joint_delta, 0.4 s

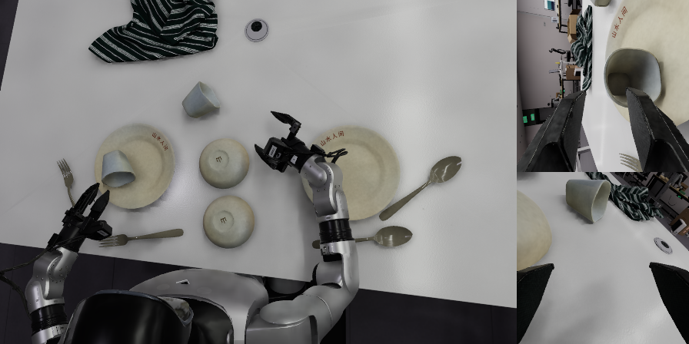R joints -16 -24 13 15 -3 -7 41, 359 -68 54, 61 73 -31, 78 -48 41, 78. L joints 40 43 29 -9 30 -41 -17, 217 280 94, 89 -27 -35, -39 -7 -92, 30. Camera 145 -202 850, 15 18 -97, 4 -98 -18

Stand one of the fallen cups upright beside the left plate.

L410499440593497503512499
